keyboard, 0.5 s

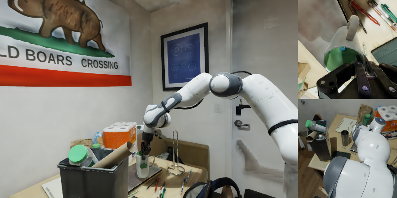R -47 419 906, -22 97 -8, 34 0 -94, 10. Camera 602, 0 5 100, 100 3 0

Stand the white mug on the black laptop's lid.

> d4 f32 w56 x10
